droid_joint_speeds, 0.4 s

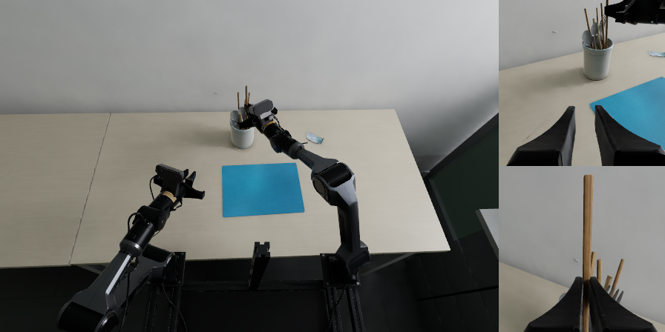R joints 30 125 -91 -2 -21 4, 546 25 239, 85 51 -15, 51 -86 -6, 5. L joints -20 42 -23 -3 11 4, 247 214 246, 86 -31 -42, -34 -94 0, 19. Camera -188 39 1046, 51 -2 -86, 0 -100 2

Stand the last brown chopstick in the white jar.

[0.00, 0.09, 0.10, 0.00, -0.19, 0.00, 1.00, 0.00, 0.00, 0.00, 0.00, 0.00, 0.00, 0.81]
